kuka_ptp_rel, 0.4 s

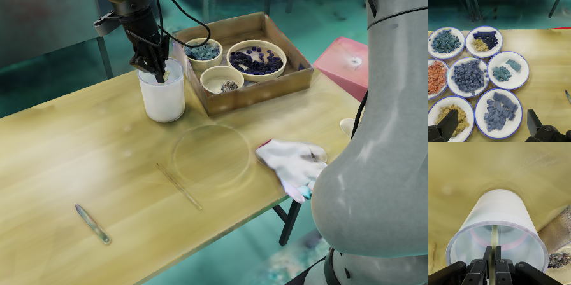R joints -27 48 44 -85 -36 99 -4, 621 -271 123, -28 -14 -95, 48 -87 -2, 8. L joints 4 -65 6 -162 1 125 8, 348 361 404, 48 -1 -87, -1 -100 1, 88. Camera -43 -1 702, 54 -35 -76, -54 -84 1

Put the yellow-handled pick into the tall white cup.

R: PTP_REL {A1 -0.05, A2 -0.23, A3 0.01, A4 -0.43, A5 -0.32, A6 0.27, A7 0.22}
R: GRIP(0.0)
